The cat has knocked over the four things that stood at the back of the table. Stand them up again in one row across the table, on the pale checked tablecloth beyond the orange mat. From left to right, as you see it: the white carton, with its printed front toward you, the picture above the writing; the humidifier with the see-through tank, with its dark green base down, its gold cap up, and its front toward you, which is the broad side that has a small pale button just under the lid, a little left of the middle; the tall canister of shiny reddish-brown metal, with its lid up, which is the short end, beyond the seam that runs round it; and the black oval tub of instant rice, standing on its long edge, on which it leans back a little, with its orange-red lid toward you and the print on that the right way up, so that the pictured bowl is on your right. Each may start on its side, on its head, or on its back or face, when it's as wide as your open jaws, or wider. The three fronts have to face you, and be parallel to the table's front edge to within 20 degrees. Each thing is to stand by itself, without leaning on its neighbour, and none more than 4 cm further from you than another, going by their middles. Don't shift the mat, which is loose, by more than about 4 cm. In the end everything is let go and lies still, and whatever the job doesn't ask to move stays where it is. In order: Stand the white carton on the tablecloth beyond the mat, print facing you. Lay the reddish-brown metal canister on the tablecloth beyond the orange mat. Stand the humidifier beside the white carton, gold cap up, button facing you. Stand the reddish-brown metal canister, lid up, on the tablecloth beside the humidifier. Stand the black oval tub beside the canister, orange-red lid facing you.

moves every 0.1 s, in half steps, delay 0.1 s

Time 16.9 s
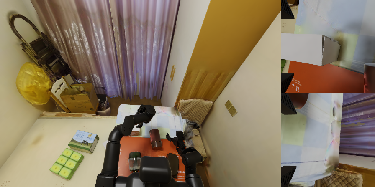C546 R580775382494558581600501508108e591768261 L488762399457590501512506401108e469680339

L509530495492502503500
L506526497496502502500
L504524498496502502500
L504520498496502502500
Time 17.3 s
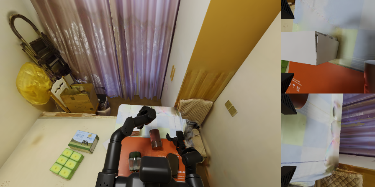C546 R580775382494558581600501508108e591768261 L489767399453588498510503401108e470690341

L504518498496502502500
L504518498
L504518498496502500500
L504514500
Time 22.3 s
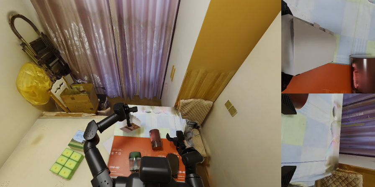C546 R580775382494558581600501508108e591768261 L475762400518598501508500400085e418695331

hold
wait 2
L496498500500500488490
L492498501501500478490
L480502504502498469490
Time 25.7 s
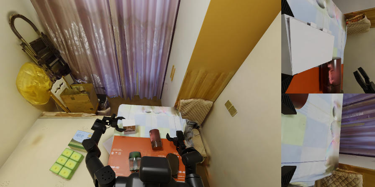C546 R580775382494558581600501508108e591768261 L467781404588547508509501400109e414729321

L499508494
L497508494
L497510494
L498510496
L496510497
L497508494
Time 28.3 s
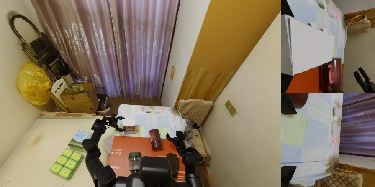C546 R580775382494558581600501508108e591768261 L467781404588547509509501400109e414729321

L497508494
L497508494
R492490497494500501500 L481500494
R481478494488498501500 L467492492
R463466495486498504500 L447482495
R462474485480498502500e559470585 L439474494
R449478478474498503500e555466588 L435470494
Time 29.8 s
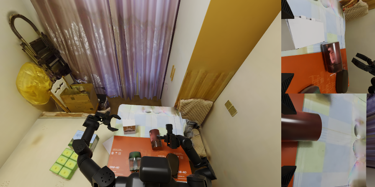C546 R554772372486583554599510510108e615750290 L454762393583556497490509401109e402718315

R454518484482498502500 L523496439508526515500
R464512488488498501500 L518496451507520509500
R470520490488498500500e507474527 L518498449507518509500
R464534486482498500500e500478530 L520502437508524515500
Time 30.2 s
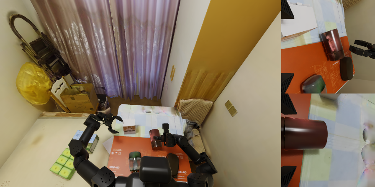C546 R546775369485588545599512510108e616745296 L458760383578562489475514404109e398715311

R473526491488498500500 L520500449505520511500
R483524496494498501500 L520502449505518509500
R490530497494498501500e511482509 L520506437508522515500
R494526497494498501500e520472512 L520504447505520511500
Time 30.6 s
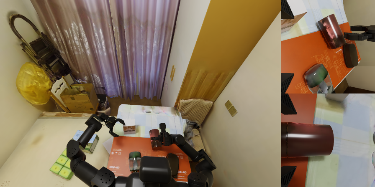C546 R541781368483591538598514510108e616743300 L462759373570569482460517410109e395712307

R504510500 L522504447507520509500
L520510437508524515500
L518508447505518511500
Re520468512 L520508447505518509500
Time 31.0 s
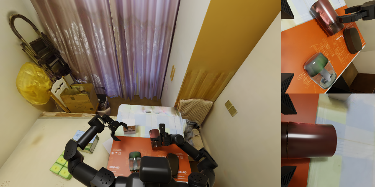C546 R541783367483592536598514510108e618739301 L467759362561576477445519419109e393710305

Re524462513 L520514437508522513500
R506498503 L522510447507520511500
L519512445507520511500
L520516437508524513500
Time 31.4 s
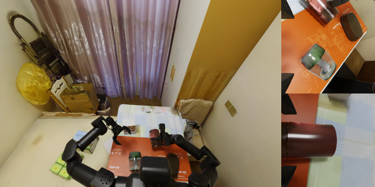C546 R541783367483592536598514510108e621735303 L471760352551582474433519428109e392709303

Re511478509 L520512447505520511500
Re513472510 L520514447505518511500
L522518437508522513500
L519516445505520509500
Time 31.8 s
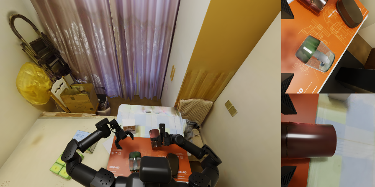C546 R541783368483592536598514510108e623732304 L475762342540588473422517440109e391708303

L520520447505520511500
Re509482507 L523526439508524515500
Re509478507 L521520445505520509500
L519522445507520509500
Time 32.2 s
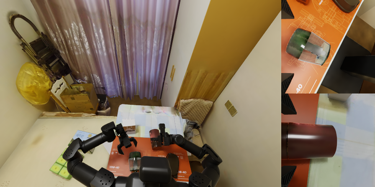C546 R541783367483592536598514510108e623730304 L480765331528592473412513454109e393709305

L521530441510524513500
L519526445505522511500
L518532449505518511500
Re507482507 L519542445508522513500
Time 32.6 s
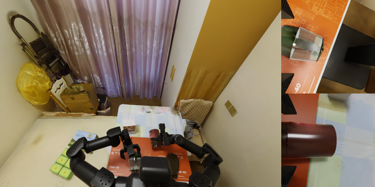C546 R541783368483592536598514510108e624729305 L484770322517596477406509468109e396711309

Re507478507 L517536443503522510500
L514542452501518510500
L511550460503516510500
L509548459503516508500
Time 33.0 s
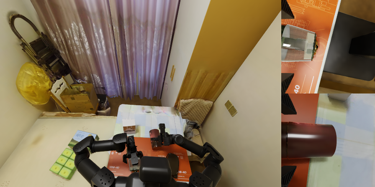C546 R541783368483592536598514510108e625726306 L488777314507598481402503481109e401715314

L506538467501512508500e521504520
Re505486505 L503524475499506504500e514492518
Re505482505 L499522488500504504500
L497524490
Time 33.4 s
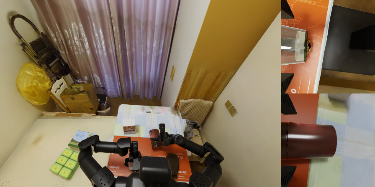C546 R541783367483592536598514510108e625725306 L489784310502598482401500489109e405716318

L499524490500504502500
L499522490
L499520490498504502500e507494509
L499520490e510490513
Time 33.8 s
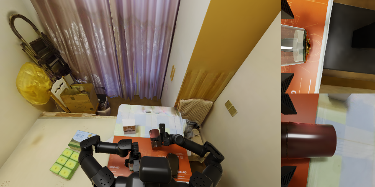C546 R541783368483592536598514510108e626724307 L489787309501599483400500491109e406717319

L497518492500502504500
Re505484505 L497516492
Re505484505 L497510492
L497506494
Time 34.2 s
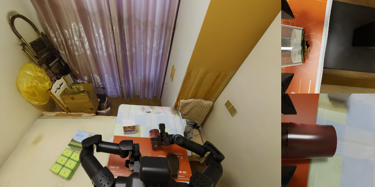C546 R541783367483592536598514510108e626723307 L490790309500599484400498492109e407716321

L497504494
L497504494
L497504494
L497504494
L497504494
L497504494
L500502496
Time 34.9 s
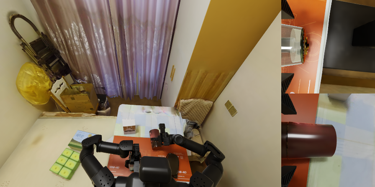C546 R541783367483592536598514510108e626722307 L489790308499599484400498492109e407716321

hold
hold
R497516504
R495532511
R492552517
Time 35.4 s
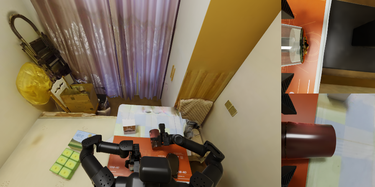C546 R541785368483592537598514511108e625723307 L489790308499599483400498492109e407716321

R491562521
R492556515
R493546511
R493538511
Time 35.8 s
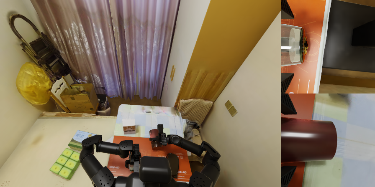C546 R539795373483592537598514510108e622726309 L489790308499599483400498492109e407716321

R495534509
R497528506
R497526506
R497522504
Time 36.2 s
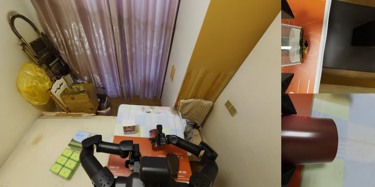C546 R538801375483592536598514510108e620728309 L489790308499599483400498492109e407716321

R498518502
R498514500
R500512498
R500500500
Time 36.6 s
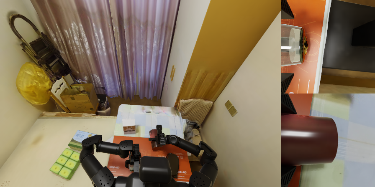C546 R538802375483592536598514511108e619729310 L489790308499599483400498492109e407716321

R500500500
hold
hold
hold
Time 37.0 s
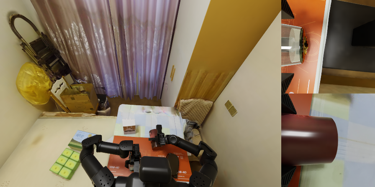C546 R538802375483592536598514511108e619729310 L489790308499599483400498492109e407716321

R500504500
R500506502
R500508502
R499510504
R499512504
R500500500
R500500500
R503492494
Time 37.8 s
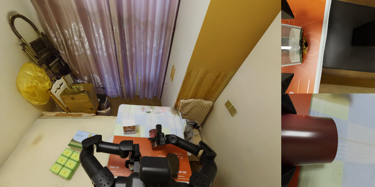C546 R537802376483592536598514511108e619729310 L489790308499599483400498492109e407716321

R503492496
R500494500
R498494502
R498494502
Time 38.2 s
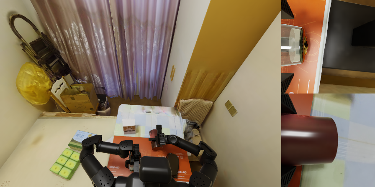C546 R538802375483592535598514510108e619729310 L489790308499599483400498492109e407716321

R498494502502500502460
R499494504502500502460
R499496504502500500460
R499494504
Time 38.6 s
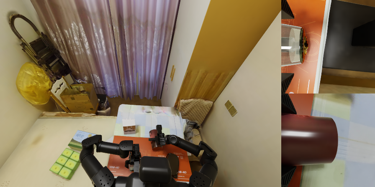C546 R538802374483592536598514511108e619729310 L489790308499599483400498492109e407716321

R499494504
R499486504
R499476504
R497462504
R499452508
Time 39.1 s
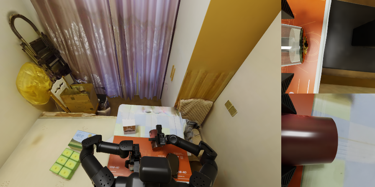C546 R538800374484592535599513511108e620728310 L489790308499599483400498492109e407716321

R497448510497508508490
R500448512490516517490
R502454520487522522490
R507462523485526522490
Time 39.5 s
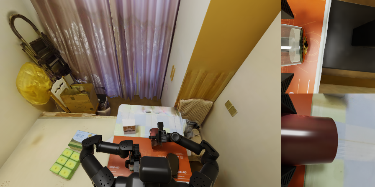C546 R537792374479593531598521503108e621726310 L489790308499599483400498492109e407716321

R505468524485528524490
R505472524485528524490
R507478523483526524490
R505480524483526524490
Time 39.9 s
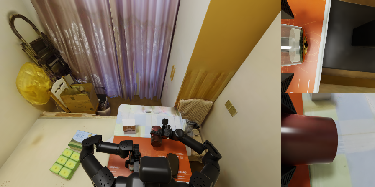C546 R538787377468592523591536481108e623725309 L489790308499599483400498492109e407716321

R507484521484524520490e499512492
R504486520486520518490e499514492
R500488516488518518490
R500488516490516515490
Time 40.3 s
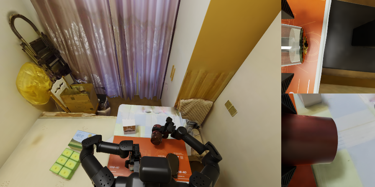C546 R539785380459589518581545462108e623727308 L489790308499599483400498492109e407716321

R500488514492516515490
R500488512495510509490
R501492506
R499492504
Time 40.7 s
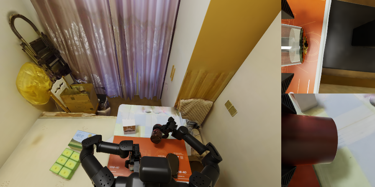C546 R539784382454587516574548453108e623727307 L489790308499599483400498492109e407716321

R497490504
R497490504
R497490504
R497490504
R497490504
R498494502
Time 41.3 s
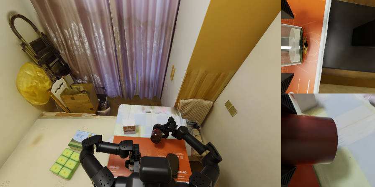C546 R539783382454587517574548453108e623727307 L489790308499599483400498492109e407716321

hold
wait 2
R499498504497506506490
R497498508492512513490
R504500516486520518490
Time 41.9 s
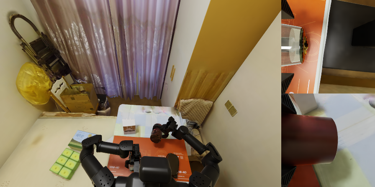C546 R538782383451586516571550450108e623727307 L489790308499599483400498492109e407716321

R506498519482524520490
R506496519482526520490
R504496520483526522490e486536486
R504498518483524522490e480544484
